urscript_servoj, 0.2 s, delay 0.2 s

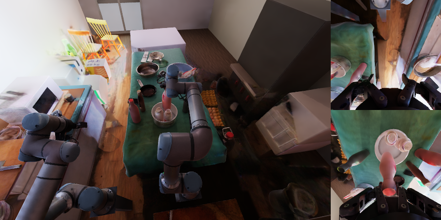R joints 81 -80 83 -121 -83 -11, 695 -244 371, 49 4 -87, -8 100 0, 43. L joints 73 -126 112 -102 -82 -16, 371 368 399, 46 0 -89, -3 100 -1, 88. Camera -129 -112 1110, 62 -9 -78, -14 -99 0
servoj([1.4208, -1.4008, 1.4504, -2.1174, -1.4561, -0.1863]) # right
rq_move(130) # right
servoj([1.2743, -2.1969, 1.9562, -1.7790, -1.4351, -0.2830]) # left
rq_move(0) # left

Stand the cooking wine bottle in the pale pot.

servoj([1.4178, -1.3876, 1.5159, -2.1955, -1.4552, -0.1882]) # right
rq_move(248) # right
